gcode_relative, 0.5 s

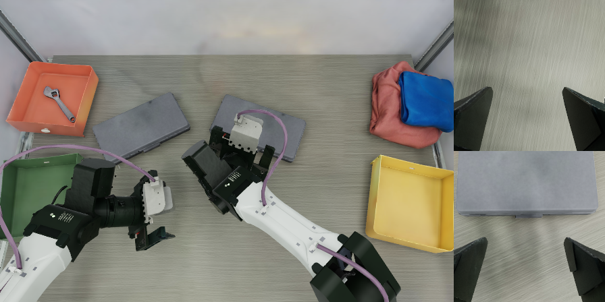R 430 -42 98, 78 -32 -54, -37 -93 2, 92. L 270 125 139, 14 -80 -59, -98 -22 5, 86. Camera 135 -7 863, 37 1 -93, 1 -100 0

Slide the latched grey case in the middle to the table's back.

M2
